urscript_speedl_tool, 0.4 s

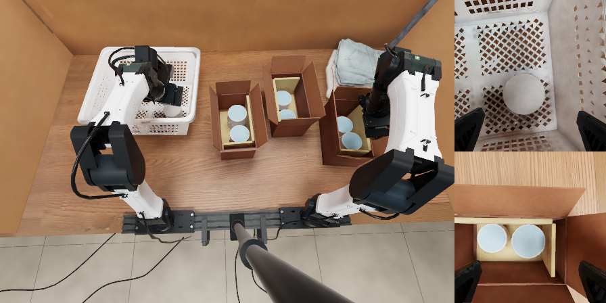R 438 579 296, 38 92 -5, -6 -3 -100, 90. L -214 661 444, 8 93 35, 99 -2 -17, 90. Camera 790, 0 94 34, 100 0 0

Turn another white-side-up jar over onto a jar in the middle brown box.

speedl(in_tool([0.000, -0.001, 0.000, 0.00, 0.00, 0.00]), a=5) # right
rq_move(0) # right
speedl(in_tool([-0.022, -0.020, 0.057, 0.00, -0.04, -0.05]), a=5) # left
rq_move(1) # left
